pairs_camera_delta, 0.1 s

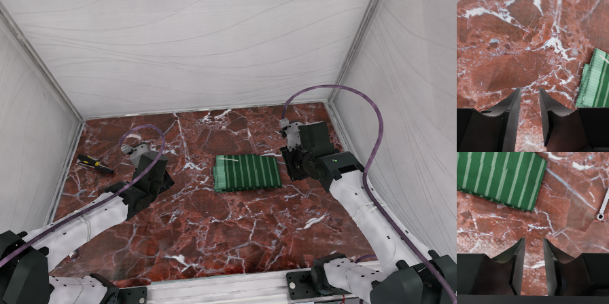R 197 53 778, -15 -5 99, 92 -36 12, 23. L -210 86 838, -9 -26 96, 88 -47 -4, 21. Camera 854, -1 -57 -82

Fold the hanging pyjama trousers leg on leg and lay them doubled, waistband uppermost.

R: position x=+3 y=+7 z=-4 rotation rx=-1.3 ry=-1.8 rz=+7.1 grip=+1 | L: position x=-52 y=+13 z=-57 rotation rx=-8.5 ry=+1.6 rz=+23.4 grip=+1
